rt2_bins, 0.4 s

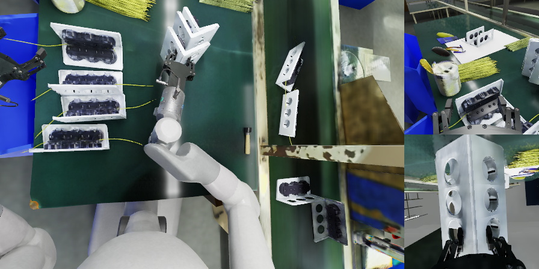R 562 -27 170, 93 -10 -36, 12 99 5, 33. L 466 312 229, 93 -26 -25, -28 -96 -3, 70. Camera 297 37 701, 9 -28 -96, 13 -95 29

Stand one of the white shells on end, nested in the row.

0 131 130 125 122 126 126 255 128 128 128 128 128 128 0
